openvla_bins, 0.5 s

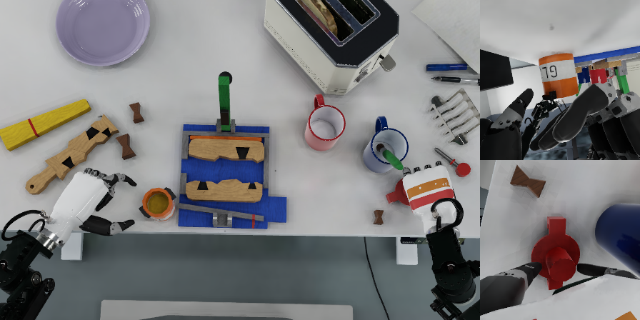R 338 58 1242, -9 0 100, -35 -94 -4, 37, tips -51 104 196, -57 160 213, -54 106 159, -75 108 152, -95 111 146. L -209 81 1220, 93 8 36, 7 -100 6, 64, tips 33 95 188, 36 189 197, 42 129 142, 58 138 132, 77 145 123. Camera 1260, 0 -22 -97

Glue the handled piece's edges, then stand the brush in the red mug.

128 127 116 127 125 129 111 128 128 128 128 128 128 128 128 128 128 128 128 128 128 128 128 128 128 128 128 128 174 128 128 128 128 128 128 128 128 128 128 128 128 128 128 128
